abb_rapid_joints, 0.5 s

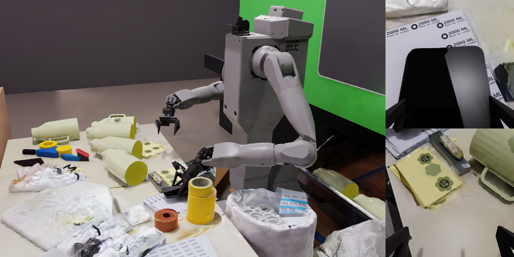R joints 17 -46 4 118 -14 -28 48, 429 -211 179, 36 70 -62, 89 -45 1, 89. L joints -2 43 -34 -109 63 27 -42, 508 225 57, 70 0 -72, -1 -100 0, 80. Camera 970 1699 925, -32 -88 -34, -94 34 0
T_ROB_R: MoveAbsJ [17.4,-46.4,3.9,118.1,-13.7,-28.0,47.8], vmax, fine, tool0;
T_ROB_R: g_MoveTo 88.5;
T_ROB_L: MoveAbsJ [-2.2,42.9,-33.6,-108.6,62.6,27.3,-42.5], vmax, fine, tool0;
T_ROB_L: g_MoveTo 80.5;

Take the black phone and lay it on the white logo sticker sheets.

T_ROB_R: g_MoveTo 90.0;
T_ROB_L: MoveAbsJ [-3.2,40.8,-32.8,-105.9,59.3,26.8,-40.0], vmax, fine, tool0;
T_ROB_L: g_MoveTo 39.0;
